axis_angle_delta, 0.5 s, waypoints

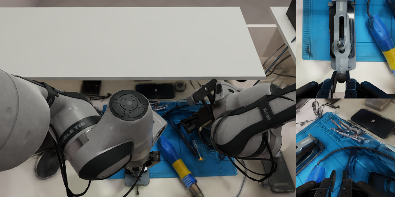R 454 -115 74, 31 55 -78, 72 -67 -18, 18. L 284 34 111, 14 0 -99, 4 -100 0, 20. Camera -62 1 838, 64 0 -77, 0 -100 0

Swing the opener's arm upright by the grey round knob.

right position: 2.3 0.1 -1.0; rotation: 0.82 -0.57 0.02 13.4; gripper: 1.8
left position: 2.7 0.3 5.6; rotation: 0.10 -0.99 0.08 5.8; gripper: 0.0
